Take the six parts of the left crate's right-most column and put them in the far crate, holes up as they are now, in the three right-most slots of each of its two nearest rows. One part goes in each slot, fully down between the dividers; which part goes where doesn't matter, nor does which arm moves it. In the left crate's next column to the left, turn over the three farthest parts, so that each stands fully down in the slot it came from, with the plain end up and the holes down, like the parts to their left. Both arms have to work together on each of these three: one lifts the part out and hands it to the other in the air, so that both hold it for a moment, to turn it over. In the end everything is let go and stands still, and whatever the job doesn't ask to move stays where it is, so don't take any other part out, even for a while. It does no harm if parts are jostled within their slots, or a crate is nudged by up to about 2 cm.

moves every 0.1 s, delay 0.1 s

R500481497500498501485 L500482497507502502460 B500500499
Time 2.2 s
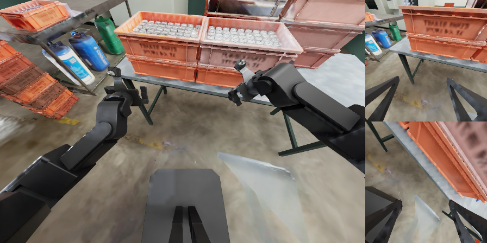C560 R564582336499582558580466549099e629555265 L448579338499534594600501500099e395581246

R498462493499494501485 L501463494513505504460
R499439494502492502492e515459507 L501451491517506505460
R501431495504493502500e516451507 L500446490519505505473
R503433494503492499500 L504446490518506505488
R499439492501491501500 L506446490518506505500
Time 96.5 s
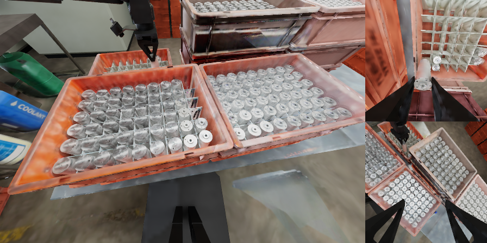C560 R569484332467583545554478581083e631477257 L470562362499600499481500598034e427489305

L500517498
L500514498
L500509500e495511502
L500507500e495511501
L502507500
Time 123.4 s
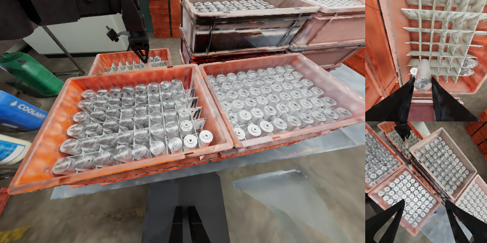C560 R569484332467583545554478581084e631477257 L458570371497600500482500598034e428499309

L499506498
L499503499
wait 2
L499502500
L499503500
L499506501
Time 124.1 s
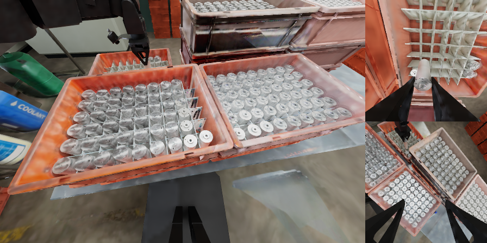C560 R569484332467583545554478581084e631477257 L458572371497600499482501598034e428500309

L499508501
L500505501
L500503501
L500502501
L500503501
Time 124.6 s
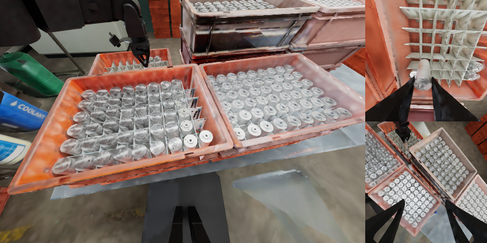C560 R569484332467583545554478581084e631477257 L457574371497600498482501598034e429501310

L500503501
L500503501
L500503501
L500505500
L500507500
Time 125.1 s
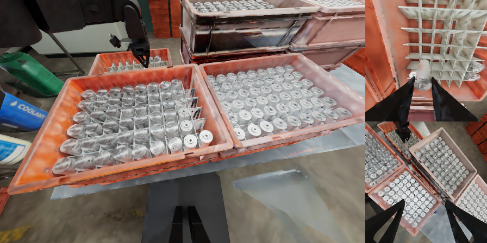C560 R569484332467583545554478581084e631477257 L457575371497600499482501598034e429502310

L500510500
L500500500
L500500500500500500490
L499496502
L500497501
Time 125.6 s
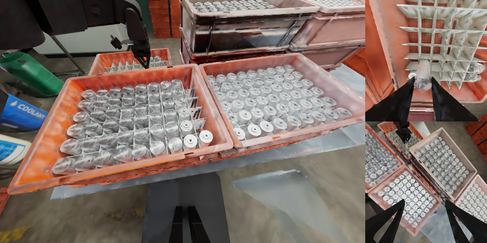C560 R569484332467583545554478581084e631477257 L457576371497600499482501598034e429502310

L500496501
L500487500
L500477500
L498461495
L498452489502500499490
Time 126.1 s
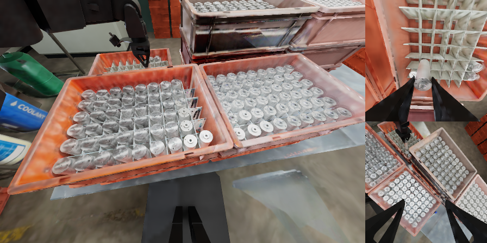C560 R569484332467583545554478581084e631477257 L458573371496600498482501598034e429501310

L497473493
L494498499
L498514501
L499515501
L499512502
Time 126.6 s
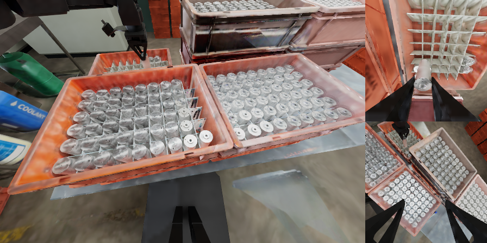C560 R569484332467583545554478581084e631477257 L458566369497600500483500598034e426496307

L497508505
L499507505
L501508504
L501508504
L500505503
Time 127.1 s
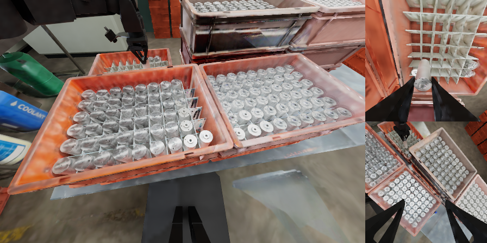C560 R569484332467583545554478581084e631477257 L457570370497600500482500598034e427498308

L500502502
hold
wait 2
L501501502
L502502503
L503505503
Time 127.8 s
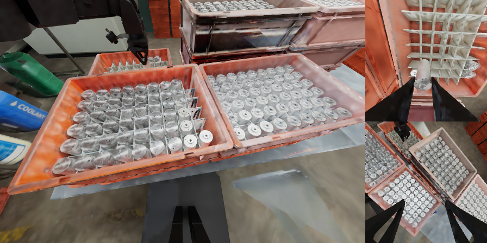C560 R569484332467583545554478581084e631477257 L457571371497600500482500598034e427499309

L503508502
L502507501
L501505500
L501503500
L501503500
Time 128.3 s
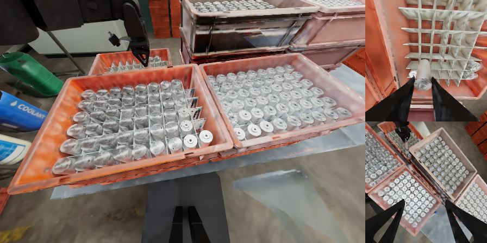C560 R569484332467583545554478581084e631477257 L457574371497600500482500598034e428501309

L501504500
L501504500
L501504500
L501504501
L501506500
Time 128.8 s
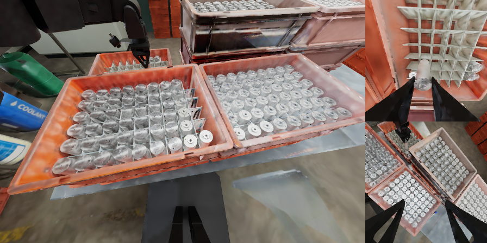C560 R569484332467583545554478581084e631477257 L457575371497600500482500598034e428502310

L502509500
L502512500
L502513499
L502508501
L501505503
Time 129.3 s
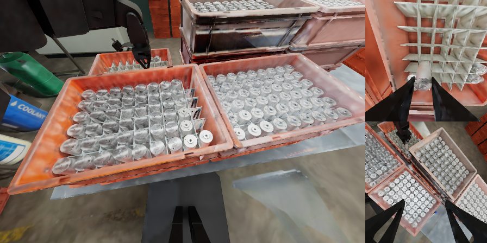C560 R569484332467583545554478581084e631477257 L457579371497600499482500598034e429504310

L502506503
L502508501
L502508501
L502506501
L502506501
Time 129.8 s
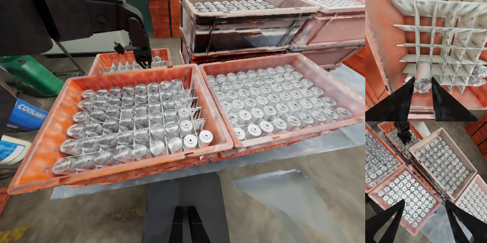C560 R569484332467583545554478581084e631477257 L457582372496600499482500598034e430506311

L502506501e498510501
L502506501e498510501
L503507500
L499506501
L500504501
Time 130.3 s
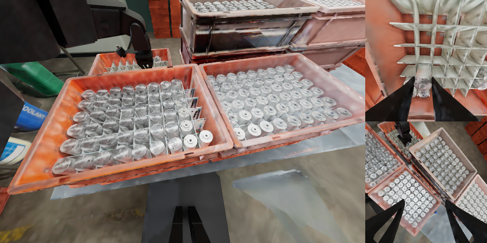C560 R569484332467583545554478581084e631477257 L458585372496600499482500598034e430508311

L501505501
L501507501
L501507501
L502507500
L501507501
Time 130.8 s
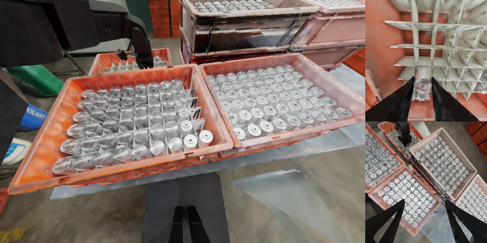C560 R569484332467583545554478581084e631477257 L457588372496600499482500598034e430510312

L501506501
L501506500
L501507501
L501506500
L501507500
